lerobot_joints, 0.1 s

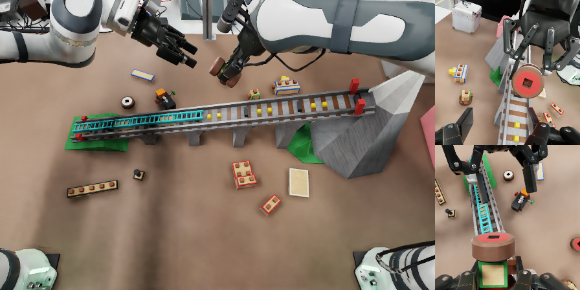R joints 45 11 -6 -107 28 134 -48, 494 -45 307, 5 45 -89, 94 -32 -12, 43. L joints 30 44 -72 -106 -22 143 69, 540 45 313, -14 -84 -52, -96 -2 29, 70. Camera -1 -5 847, 45 -3 -89, 0 -100 3
{"right_j1.pos": 45.4, "right_j2.pos": 11.4, "right_j3.pos": -6.2, "right_j4.pos": -106.6, "right_j5.pos": 28.2, "right_j6.pos": 134.0, "right_j7.pos": -47.5, "right_grip.pos": 49, "left_j1.pos": 29.8, "left_j2.pos": 44.0, "left_j3.pos": -72.4, "left_j4.pos": -105.8, "left_j5.pos": -22.0, "left_j6.pos": 143.0, "left_j7.pos": 68.5, "left_grip.pos": 79}

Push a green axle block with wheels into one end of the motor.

{"right_j1.pos": 45.4, "right_j2.pos": 11.4, "right_j3.pos": -6.2, "right_j4.pos": -106.7, "right_j5.pos": 28.2, "right_j6.pos": 134.0, "right_j7.pos": -47.5, "right_grip.pos": 3, "left_j1.pos": 27.4, "left_j2.pos": 31.1, "left_j3.pos": -66.6, "left_j4.pos": -116.1, "left_j5.pos": -27.5, "left_j6.pos": 156.2, "left_j7.pos": 47.0, "left_grip.pos": 80}
